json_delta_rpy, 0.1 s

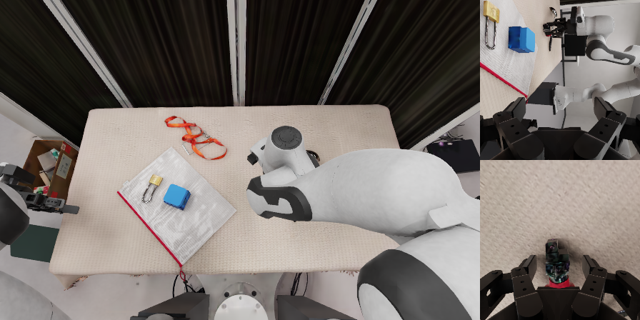R 470 -77 27, 0 0 -100, 67 -74 0, 58. L 334 475 200, -8 -98 -20, -3 -20 98, 85. Camera 196 19 867, 39 1 -92, 2 -100 -1

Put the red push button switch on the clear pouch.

{"right": {"grip": 0.21}}
